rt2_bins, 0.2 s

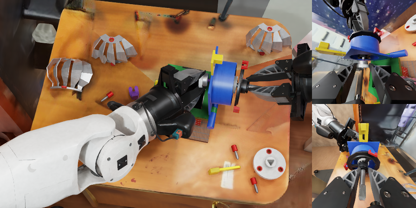R 445 -178 170, 19 83 -53, 97 -23 0, 21. L 463 -72 161, 61 -71 -36, -51 0 -86, 32. Camera 95 19 924, 39 -1 -92, -2 -100 0

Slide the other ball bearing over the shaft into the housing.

0 128 128 128 128 128 128 192 128 125 128 128 128 128 186
